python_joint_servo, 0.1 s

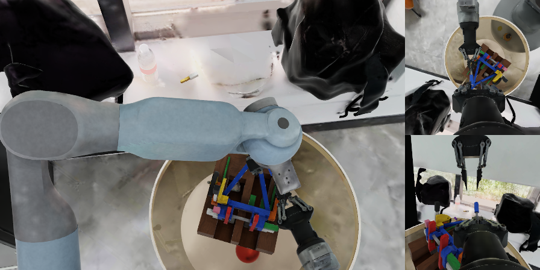R joints -153 -30 82 122 58 18 31, 483 -40 240, 73 65 -22, 69 -71 18, 7. L joints -69 -70 87 -96 -32 18 66, 474 -3 332, 19 -6 -98, -66 73 -17, 31. Camera 129 17 1232, 37 15 -92, 39 -92 0
right.servo_j([-2.670, -0.527, 1.430, 2.123, 1.012, 0.311, 0.545])
right.gripper.move(0.007)
left.servo_j([-1.206, -1.227, 1.513, -1.677, -0.551, 0.321, 1.156])
left.gripper.move(0.031)

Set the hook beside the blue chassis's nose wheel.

right.servo_j([-2.663, -0.540, 1.399, 2.153, 0.982, 0.325, 0.618])
right.gripper.move(0.000)
